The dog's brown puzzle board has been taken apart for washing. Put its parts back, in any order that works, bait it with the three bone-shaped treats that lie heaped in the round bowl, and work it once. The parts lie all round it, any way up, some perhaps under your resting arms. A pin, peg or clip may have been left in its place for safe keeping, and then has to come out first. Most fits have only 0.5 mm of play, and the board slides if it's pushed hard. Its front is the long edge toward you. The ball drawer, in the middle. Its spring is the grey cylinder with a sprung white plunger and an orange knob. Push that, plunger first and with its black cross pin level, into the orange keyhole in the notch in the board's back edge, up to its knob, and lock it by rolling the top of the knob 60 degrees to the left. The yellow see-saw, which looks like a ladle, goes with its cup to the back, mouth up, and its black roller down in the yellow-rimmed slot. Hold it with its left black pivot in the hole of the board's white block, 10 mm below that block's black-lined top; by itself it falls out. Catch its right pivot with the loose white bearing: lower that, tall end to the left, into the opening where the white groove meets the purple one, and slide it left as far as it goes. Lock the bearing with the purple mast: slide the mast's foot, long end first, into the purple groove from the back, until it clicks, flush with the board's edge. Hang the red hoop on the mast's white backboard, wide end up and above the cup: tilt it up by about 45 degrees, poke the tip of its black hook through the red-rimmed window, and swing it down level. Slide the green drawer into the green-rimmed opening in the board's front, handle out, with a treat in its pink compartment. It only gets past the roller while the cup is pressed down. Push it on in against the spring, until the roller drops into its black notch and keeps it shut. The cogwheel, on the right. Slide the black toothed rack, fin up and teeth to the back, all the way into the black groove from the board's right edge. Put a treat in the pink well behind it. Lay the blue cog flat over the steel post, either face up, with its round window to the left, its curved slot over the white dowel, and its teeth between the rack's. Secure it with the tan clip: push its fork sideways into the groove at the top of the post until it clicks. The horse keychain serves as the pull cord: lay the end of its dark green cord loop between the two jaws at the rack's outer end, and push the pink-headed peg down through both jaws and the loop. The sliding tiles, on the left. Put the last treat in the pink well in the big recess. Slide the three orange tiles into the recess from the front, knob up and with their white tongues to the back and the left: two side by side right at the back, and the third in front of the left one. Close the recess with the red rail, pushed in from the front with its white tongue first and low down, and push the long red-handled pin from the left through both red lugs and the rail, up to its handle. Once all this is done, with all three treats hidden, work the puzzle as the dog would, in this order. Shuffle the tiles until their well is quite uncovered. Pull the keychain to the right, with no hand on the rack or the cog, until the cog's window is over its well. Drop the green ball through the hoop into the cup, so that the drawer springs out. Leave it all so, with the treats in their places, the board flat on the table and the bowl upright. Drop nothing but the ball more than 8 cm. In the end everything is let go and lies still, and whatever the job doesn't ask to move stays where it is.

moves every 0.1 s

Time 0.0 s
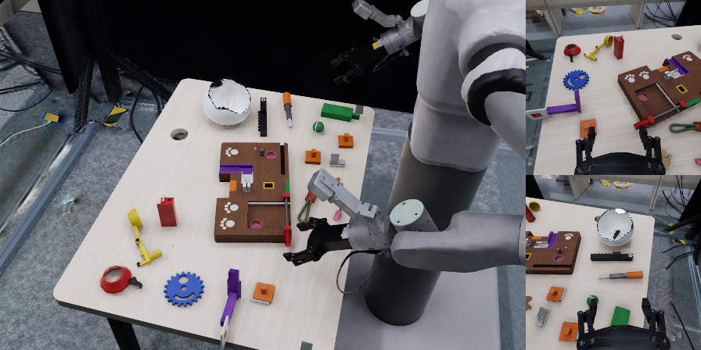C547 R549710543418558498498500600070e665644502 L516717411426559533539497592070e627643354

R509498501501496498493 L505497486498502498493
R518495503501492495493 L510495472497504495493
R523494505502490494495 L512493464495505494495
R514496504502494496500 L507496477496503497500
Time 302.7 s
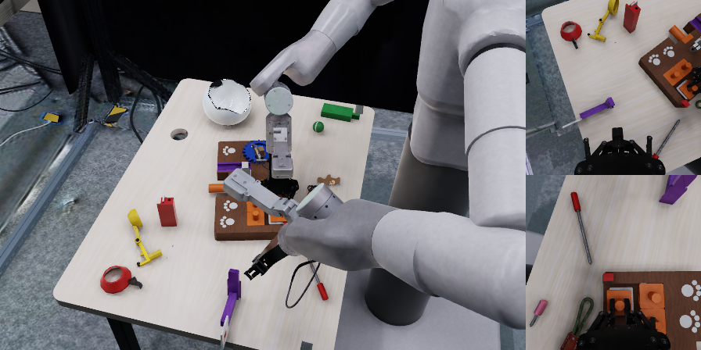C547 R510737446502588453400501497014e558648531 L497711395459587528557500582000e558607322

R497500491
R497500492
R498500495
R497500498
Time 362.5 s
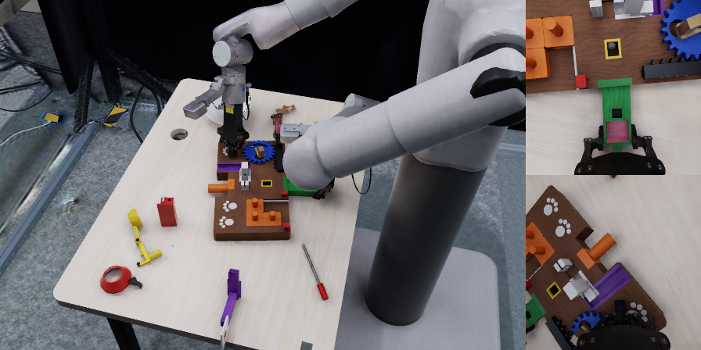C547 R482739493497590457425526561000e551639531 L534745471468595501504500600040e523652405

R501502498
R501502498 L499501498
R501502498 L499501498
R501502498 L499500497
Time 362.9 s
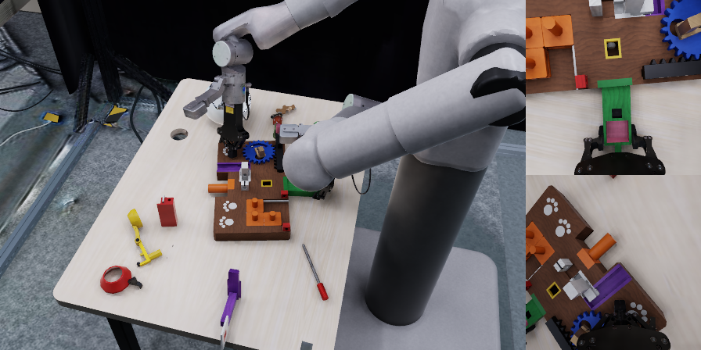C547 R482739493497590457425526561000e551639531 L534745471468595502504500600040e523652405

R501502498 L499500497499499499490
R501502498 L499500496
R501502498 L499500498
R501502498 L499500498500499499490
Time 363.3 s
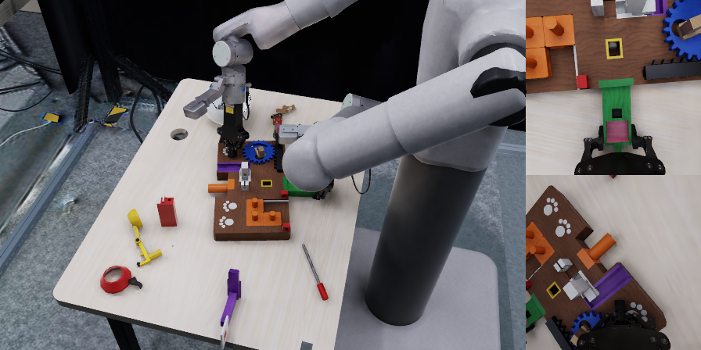C547 R482739493497590457425526561000e551639531 L534745471469595501504500600040e523652405

R501502498 L498500499500498499490
R501502498 L498500499e498497502
R501502498 L497500499499498500490
R501502498 L497500499
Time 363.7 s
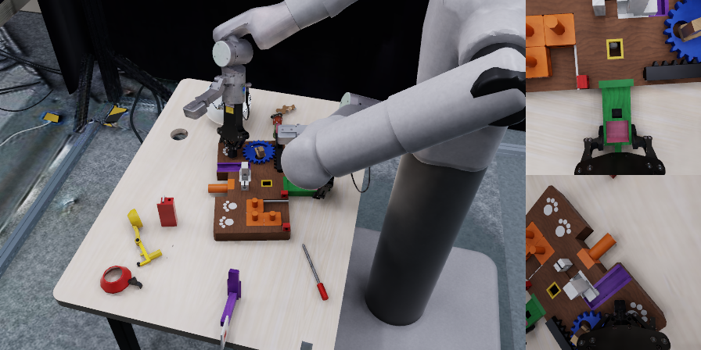C547 R482739493497590457425526561000e551639531 L534745471470595501502500600040e523651405

R501502498 L496500500499498500490
R501502498 L496500500
R501502498 L495500500500498500490
R501502498 L496500500
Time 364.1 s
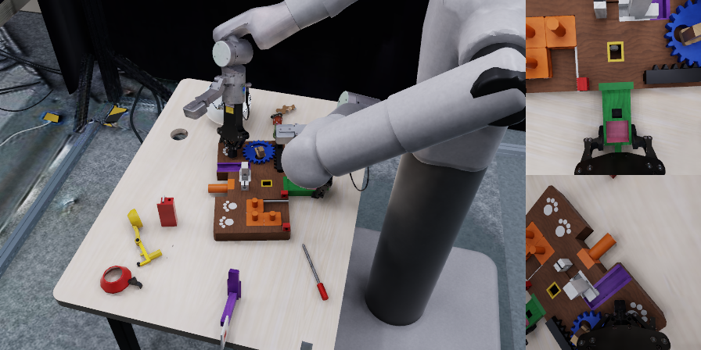C547 R482739493497590457425526561000e551639531 L533745471470596500500500600040e523651406

R501502498 L498500500
R501502498
R501502498
R501502498
R501502498
R501502498
R501502498
R501502498
R501502498
R501502498
R501502498
R501502498
R501502498
R501502498 L494500499500500499508
R501502498 L487500499
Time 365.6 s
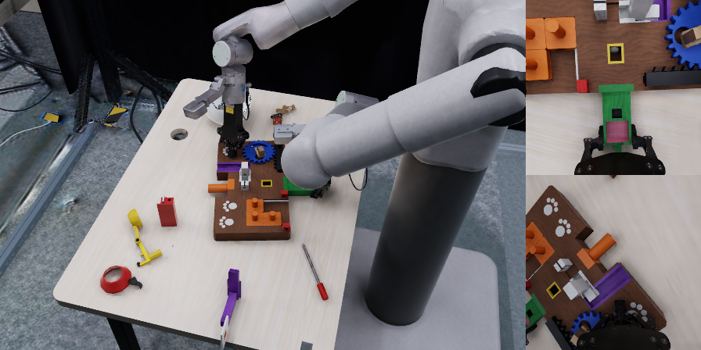C547 R482739493497590457425526561000e551639531 L531745471472596500499500600040e522651405

R501502498 L482500500
R501502498 L481500500
R501502498 L488500500
R501502498 L489499500e502503496
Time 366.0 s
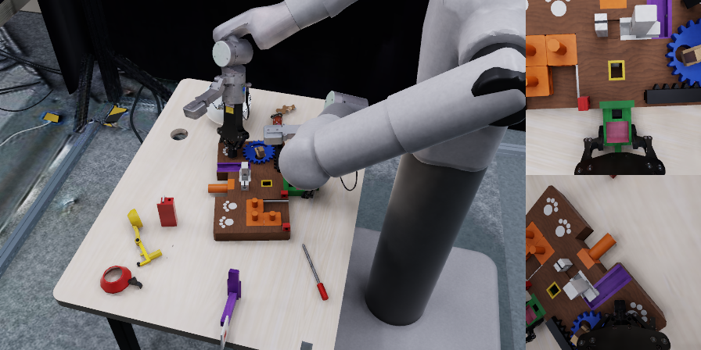C547 R482739493497590457425526561000e551639531 L526745471472596500499500600040e521650404

R501502498 L489499500e502504495
R501502498 L489500500
R501502498 L493500500
R501502498 L493500500
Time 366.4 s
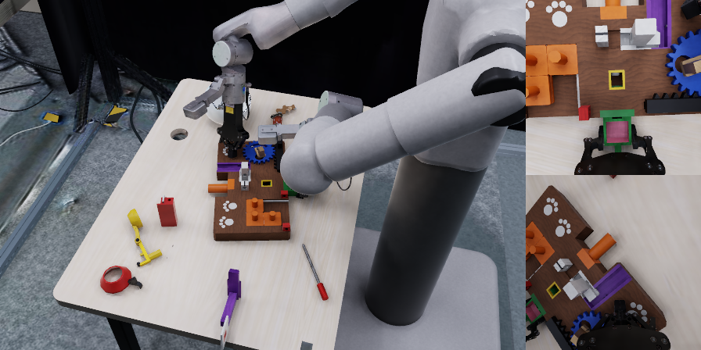C547 R482739493497590457425526561000e551639531 L523745471472596499499500600040e522651402

R501502498 L493500500
R501502498 L492500500
R501502498 L492500500
R501502498 L491500500
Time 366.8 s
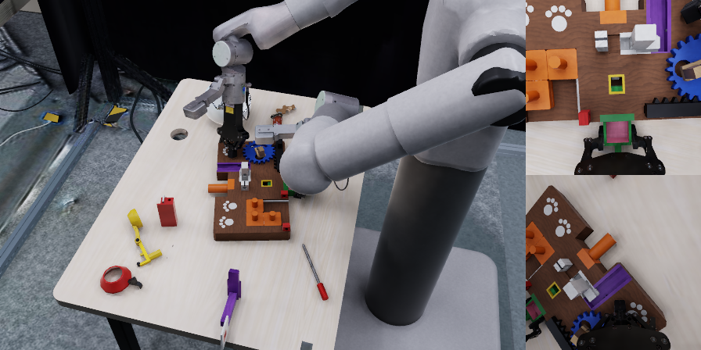C547 R482739493497590457425526561000e551639531 L522745471472596499499500600040e521650402

R501502498 L492500500
R501502498 L494500500
R501502498 L495500500
R501502498 L495500500
R501502498 L495500500
R501502498 L495500500
R501502498 L495500500
R501502498 L495500500
R501502498 L496500500
R501502498 L496500500
R501502498 L496500500
R501502498 L496500500
R501502498 L496500500
R501502498 L495500500500500500504
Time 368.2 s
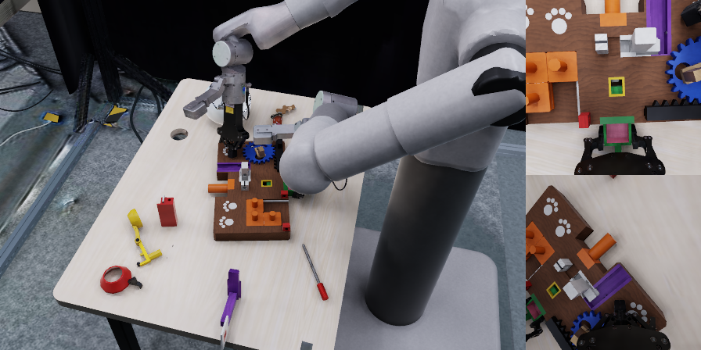C547 R482739493497590457425526561000e551639531 L521745471472596499499500600040e521650402

R501502498 L494500500
R501502498 L494500500
R501502498 L496500500
R501502498 L496500500
R501502498 L496500500
R501502498 L497500500
R501502498 L497500500
R501502498 L497500500
R501502498 L497500500
R501502498 L497500500
R501502498 L497500500
R501502498 L497500500
R501502498 L497500500
R501502498 L497500500
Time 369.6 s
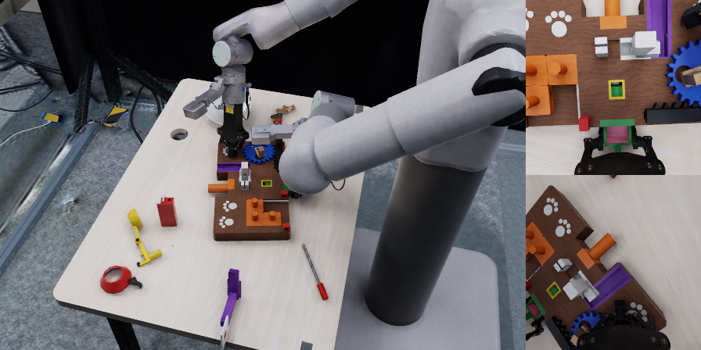C547 R482739493497590457425526561000e551639531 L520745471473596499499501600040e521650402

R501502498 L497500500500500500514
R501502498 L497500500500500500514
R501502498 L499499500500500500511
R501502498 L502499501
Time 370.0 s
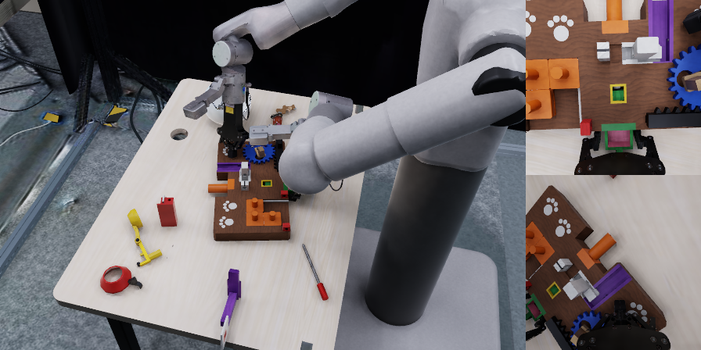C547 R482739493497590457425526561000e551639531 L519745471472596499499501600053e521650402

R501502498 L503499501
R501502498 L503499502
R501502498 L503499502
R501502498 L502499501
R501502498 L502499501
R501502498 L503499502
R501502498 L503499502
R501502498 L503499502
R501502498 L503500502
R501502498 L503500502
R501502498 L502500501
R501502498 L502500500
R501502498 L502500501
R501502498 L502500501
R501502498 L502500501
R501502498 L502500501
R501502498 L502500501
R501502498
R501502498
R501502498
R501502498
R501498498 L502492500
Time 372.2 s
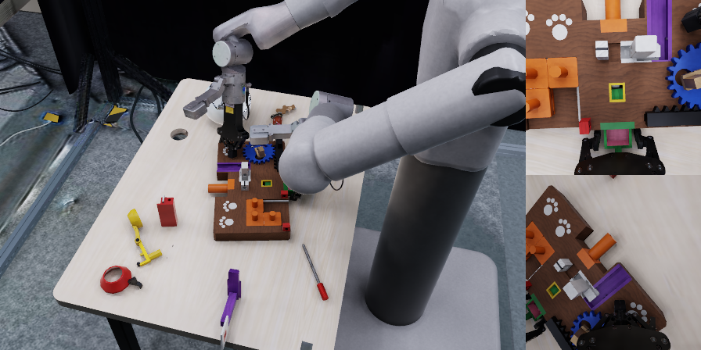C547 R482739493497590457425526561000e551639531 L520745471473596499499501600053e521649402

R501493498 L504484500
R501480502500502500514 L504476500
R499470506501505501506 L505472500
R499471512502511502506 L502481501
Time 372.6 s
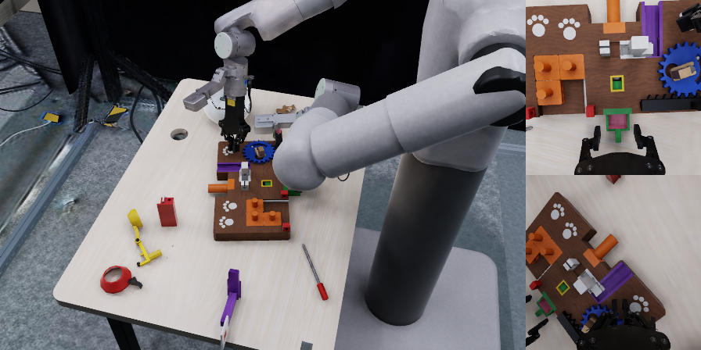C547 R482732494495591459429525566007e555637538 L522736471473596499500501600053e519647401

R502478516503515502500 L499493501
R506484518503517502505 L498499499
R507486516503517502505
R508487515502517501508
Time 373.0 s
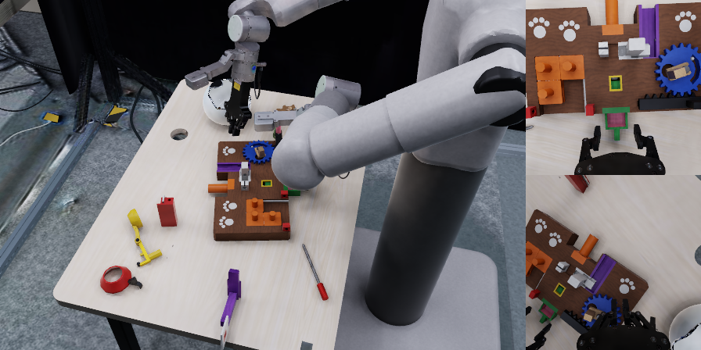C547 R483725501483593468446518582010e565639548 L522735472473596499500500600053e518646401

R508488515502517501505
R508489516503517501507
R508490514502517501505
R508491513502517501508
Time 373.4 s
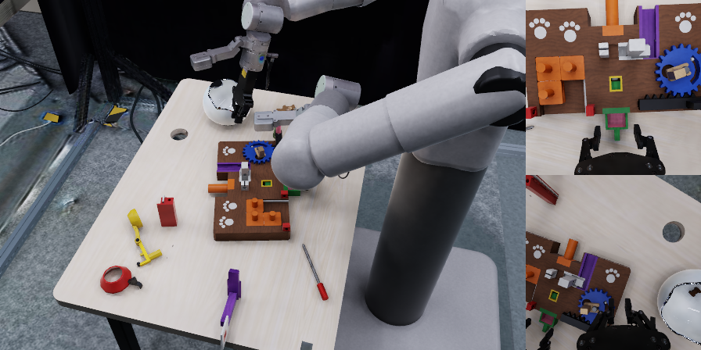C547 R484720508474594477465513593017e574646550 L522735471473596499500501600053e518646401

R509493513502518501505e522518496
R508494511502517501505e519516495
R507494514503517502500
R506494513503517502500
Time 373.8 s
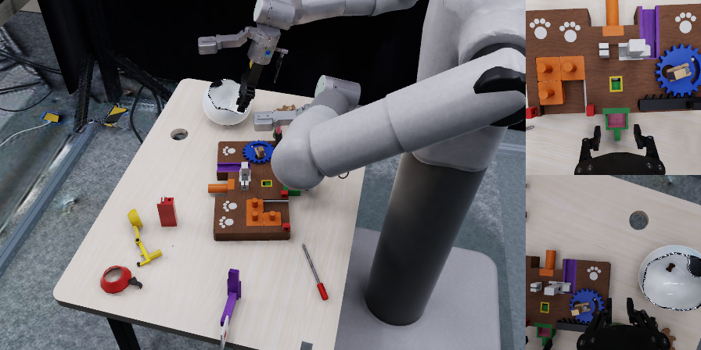C547 R487716516467594492493506600023e582653547 L522735471472596499499501600053e518646401

R508496509502517501500e512508497
R505498503500510500500e504496507
R503498509502508501500
R501495513503511502500
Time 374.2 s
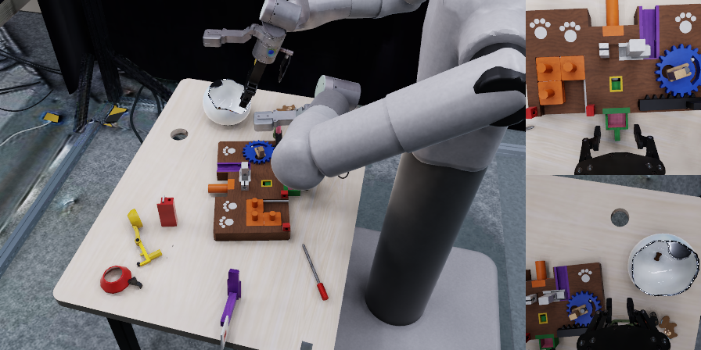C547 R489715519465594499508504600023e585654547 L522735471472596499499501600053e518646401

R503496509502510501500
R502499503500506500500e498490511
R501499501500505500500e496487513
R500496510503505501500
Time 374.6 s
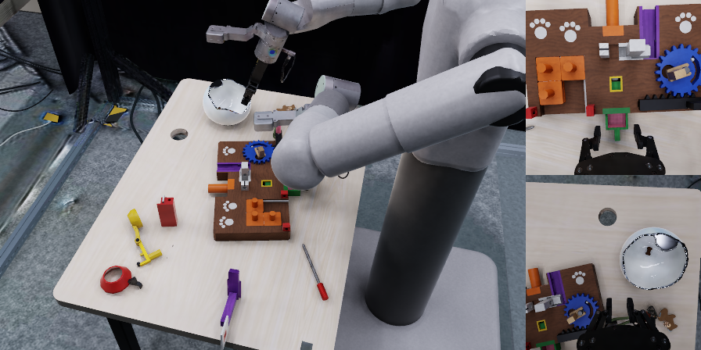C547 R490714522465594505520502598023e585652549 L522735471472596499499501600053e518646401

R499496507502505501500
R501498504501505501500
R502499504500505501500e500494506
R502499503500505500500e499493507
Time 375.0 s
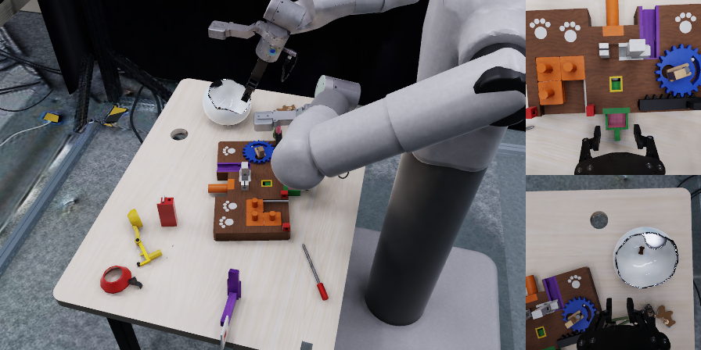C547 R490714523465593509526501596023e585652550 L522735471472596499499501600053e518646401

R500498506501504500500
R498497502
hold
hold
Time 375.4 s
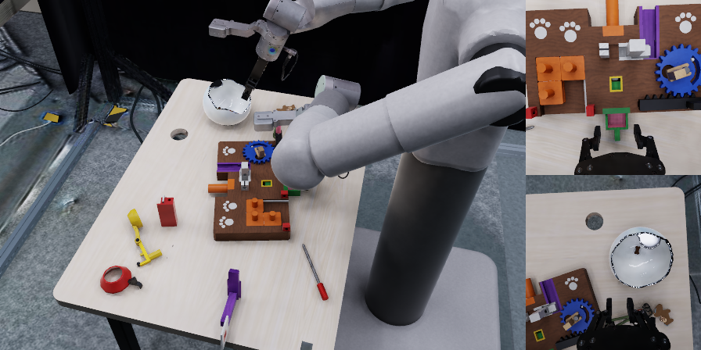C547 R491713525465593511529500596023e585650552 L522735471472596499499501600053e518646401

hold
R500502512
R500505522
R501506528
R502504517
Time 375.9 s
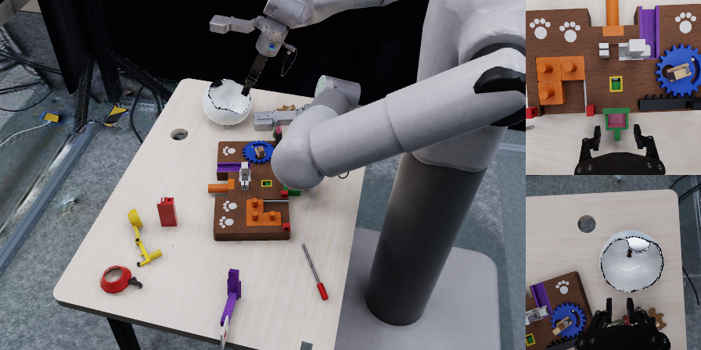C547 R490714531464593510529501596023e587649554 L522735471472596499499501600053e518646401

R502503513
R501504512
R502504514
R502503511
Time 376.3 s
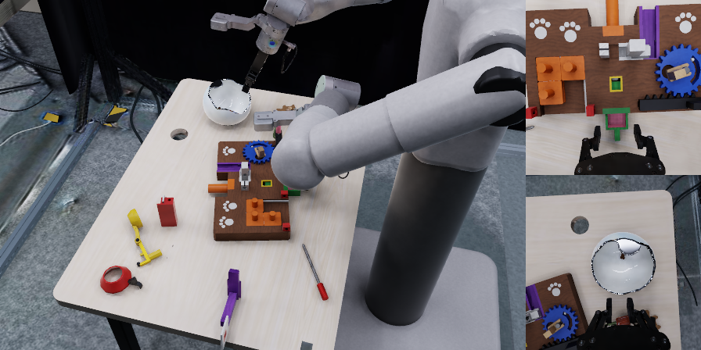C547 R491715535465593510529501596023e588648555 L522735471472596499499501600053e518646401

R501503509
R501503508e501494505
R501502507e501494505
R500501507
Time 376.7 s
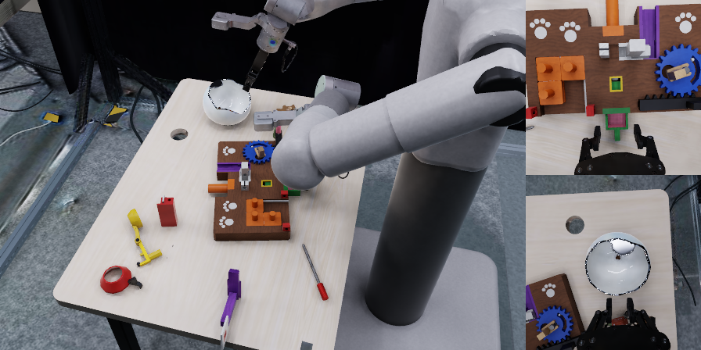C547 R491716538465593510530501596023e588646557 L522735471472596499499501600053e518646401

R500501506
R501502506
R501501505
R501501503
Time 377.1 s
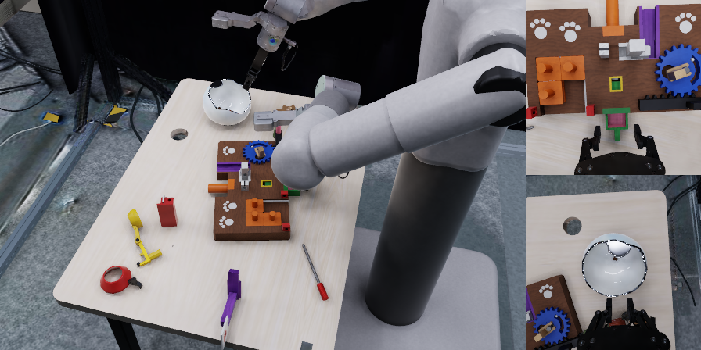C547 R491717540465593510530501595023e588646557 L522735471472596499499501600053e518646401

hold
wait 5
R485500501500507499500
R470500503500514498500
R470497497498512500500
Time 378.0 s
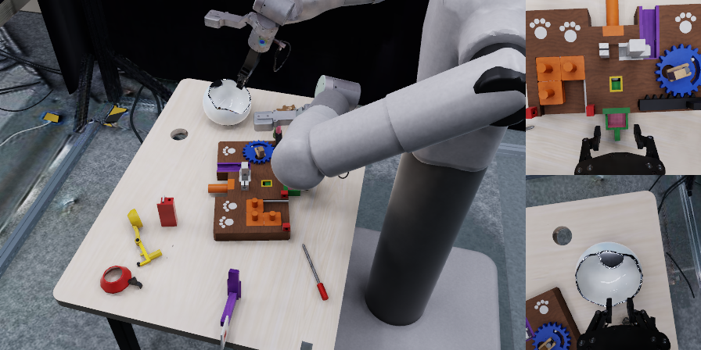C547 R486717542469594515540499591023e582647553 L522735471472596499499501600053e518646401

R474507497498508500500
R476520502499508499500
R483516499499505499500
R487519498
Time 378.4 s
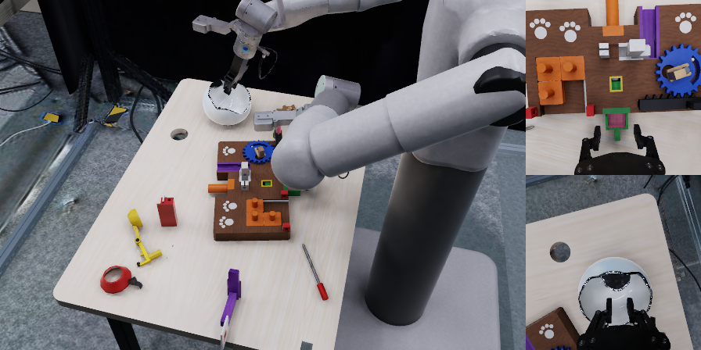C547 R478724543471594516548500588023e574649547 L522735471472596499499501600053e518646401

R488527502
R494521501
R494517500
R491518501
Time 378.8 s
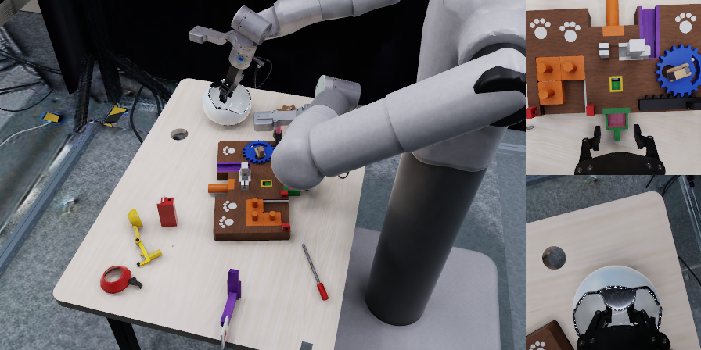C547 R475732544471594516548500588023e570649543 L522735471472596499499501600053e518646401

R493520502
R494512500
R494509499
R494509499
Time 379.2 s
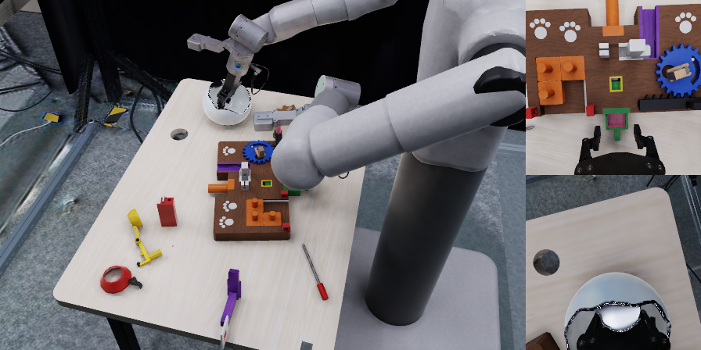C547 R474738545471594516548500588023e567649541 L522735471472596499499501600053e518646401

R495509499
R496507499
R496504498
R496503498
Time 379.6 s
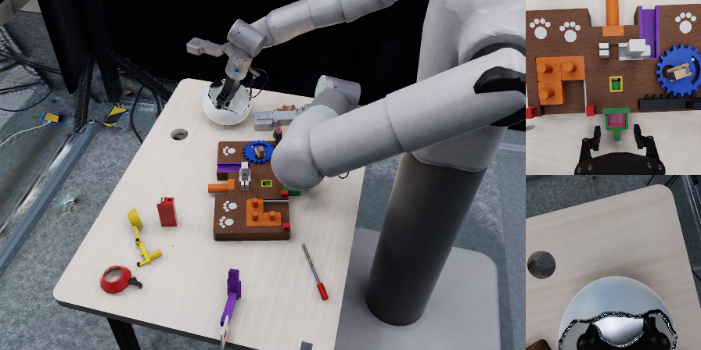C547 R473741546471594516548500588023e565649538 L522735471472596499499501600053e518646401

R496503498
R497503498
R497503499
R496503499
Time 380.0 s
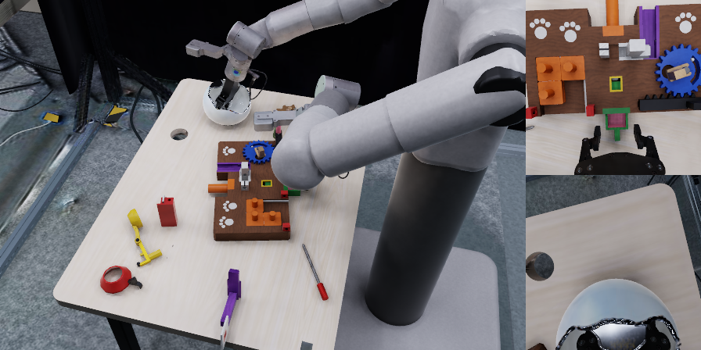C547 R472743546471594516548500588023e564649537 L522735471472596499499501600053e518646401

R496502498
R498502497500500501492
R499502497500500500492
R501502497500500500487
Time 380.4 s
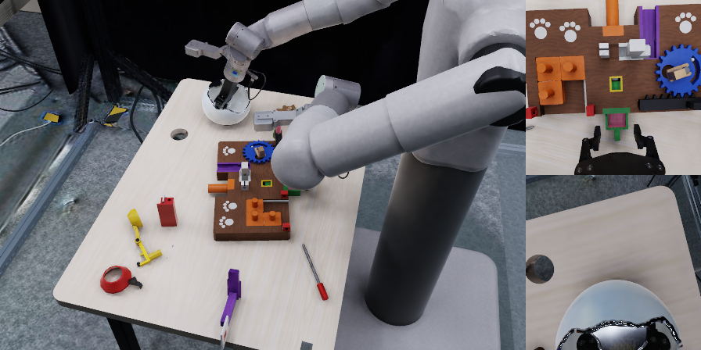C547 R471743546470594517549500587015e563649537 L522735471472596499499501600053e518646401

R500500497500500500489
R500500497499499500491
R500500499499500500492
R500500500500500500495
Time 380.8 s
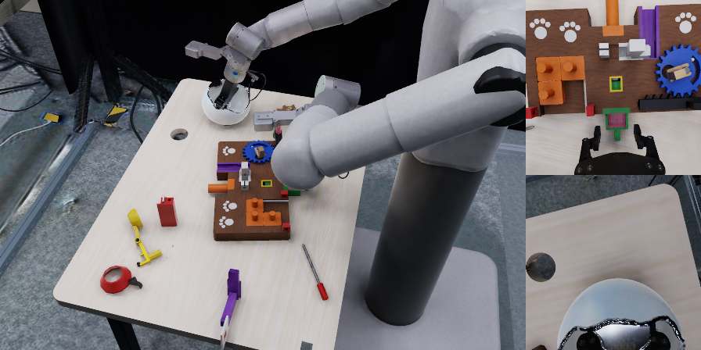C547 R472743546471594516548500588011e563649537 L522735471472596499499501600053e518646401

R499500500500500500495
hold
hold
hold
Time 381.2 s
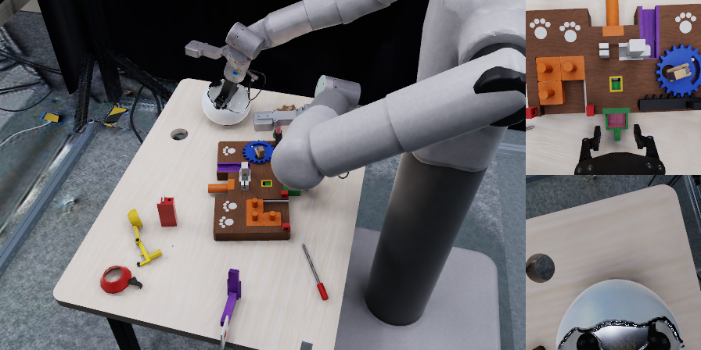C547 R471743546471594516548500588011e563649537 L522735471472596499499501600053e518646400

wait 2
R502493497 L496493487501503501500
R504487497 L493486475501505502500
R505485497 L490484470500506503500
R507482499 L490484470501507503500
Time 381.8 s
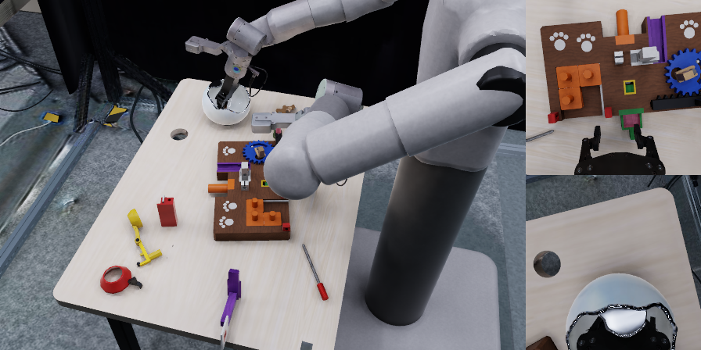C547 R473738545471594517548499588011e566649540 L519730463470595502506499600053e515641391

R508478497 L489484468501507503500
R508477497 L490485469500507503500
R508477497 L490485469500507503500
R509476497 L490485468501507503500e497473465
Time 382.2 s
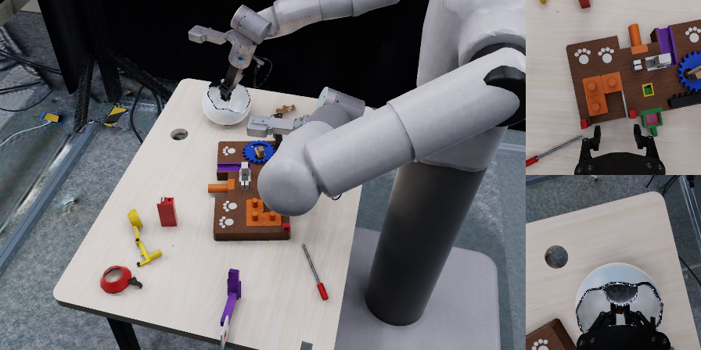C547 R476729543471594516548500588011e571649544 L515724450467594506516499599053e513634377

R508476497 L490486468501507503500e499472466
R509477493 L489486468501507503500
R511477490e513505505 L489487466501507503500
R511479489e513504504 L489488467500506503500
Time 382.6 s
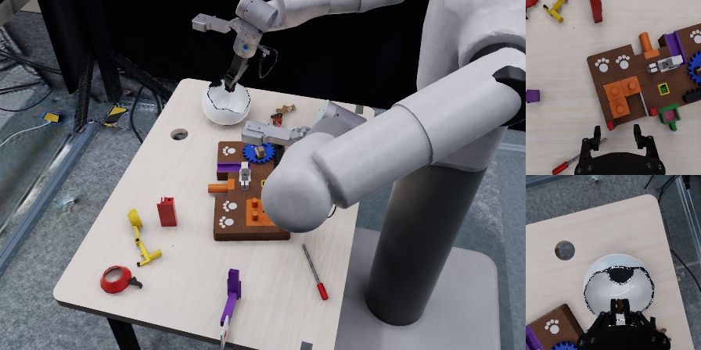C547 R479719540471594517548499588011e575650546 L511719438464593512526498596053e515624362

R515489480499498501490 L490490467500506502500
R518496473500497501490 L490491468501507503500
R521500467500496500490 L490491465500506503500
R514501478 L495495477500503501500
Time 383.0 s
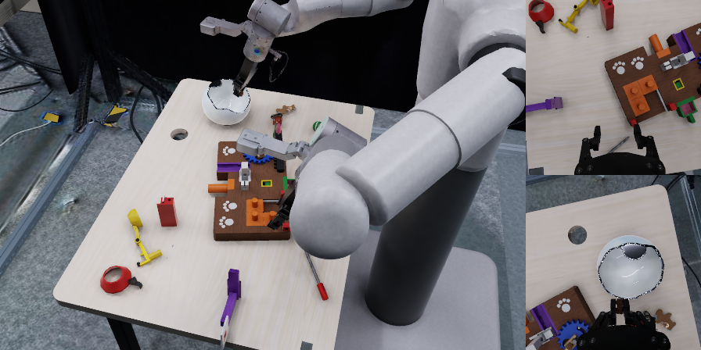C547 R485717531469594516545499589011e579652547 L508715427462591516535498594053e521617348

R513502478499497499490e504498504 L493495478500504502500
R516501474499497499490e504498505 L492495474501507502500
R518499469500496500490 L490495465500506502500
R512499480 L493496476500503502500
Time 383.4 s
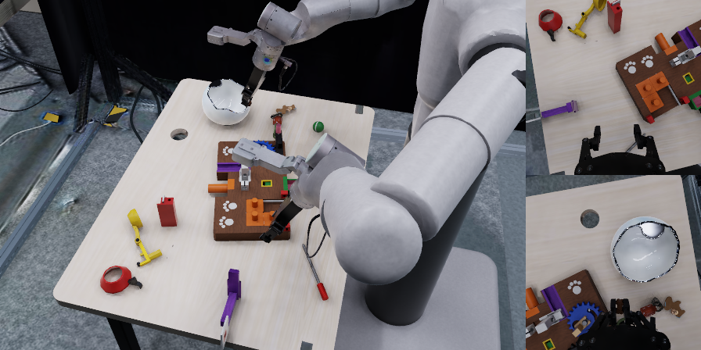C547 R491717520469594514541500591011e581652547 L504713416461590520543499590053e533612336

R514504478500498500490 L493497477500503502500e530498478
R516504473500497500490e501499502 L493497474501506502500e539497474
R520506464499496500490e500499502 L491498464501505502500
R512502480 L493500475
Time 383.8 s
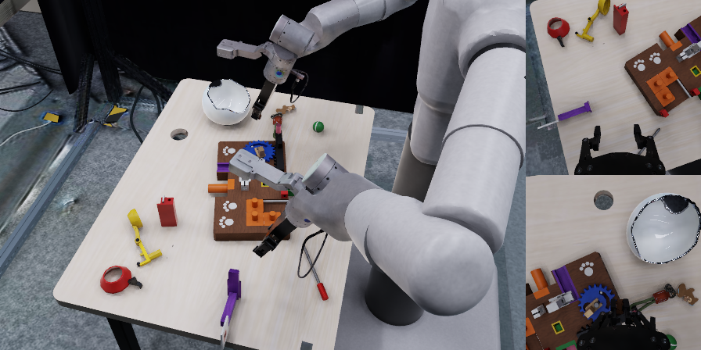C547 R497719510469594513538500593011e582653547 L501712406460588524550499587053e546610327

R511502481500498500490 L492500475500503502500
R515505475500497500490 L492499472500506503500
R520509465499496500490e497501497 L490499462500505503500
R514506476e494496502 L493499476500503501500
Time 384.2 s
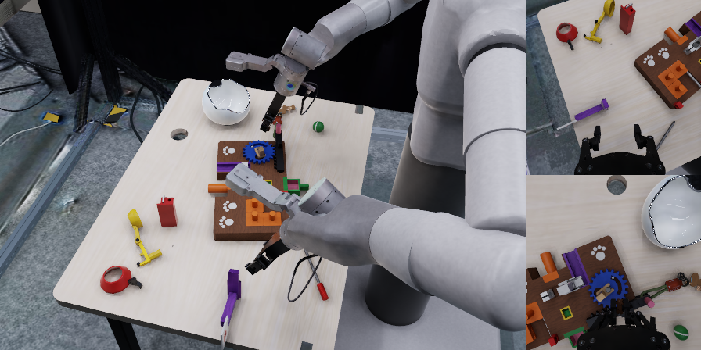C547 R502721501468594512535500594011e582654546 L498711398459587529557500582053e557608323

R511505479500497500490 L496500488
R512506477500497500490 L498500499
R518511467499496499490
R512507478
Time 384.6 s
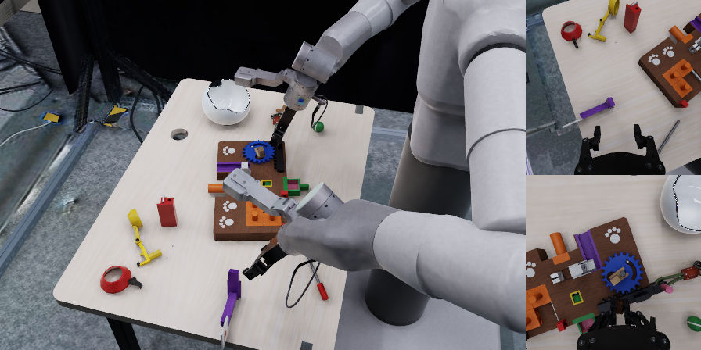C547 R508724492469594511531500595011e580654544 L497711395459587528557500582053e559608322

R510506479500498501490
R513509474500497501490e492502493
R517511468499496500490
R510506479
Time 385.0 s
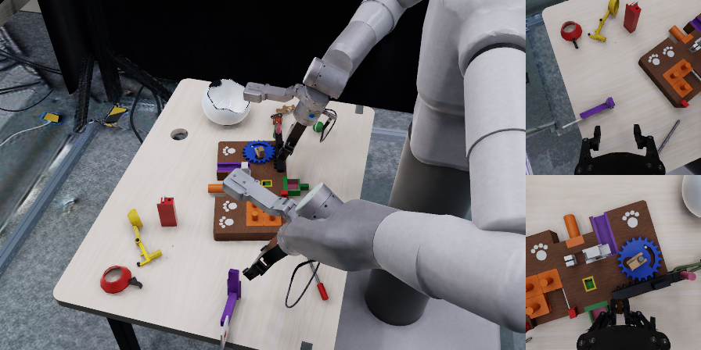C547 R512728483467594510528500596011e578655542 L497711395459587528557500582053e559608322

R509507483500498500490
R510508484e492500494
R510507484e491499495
R505504488500498500490
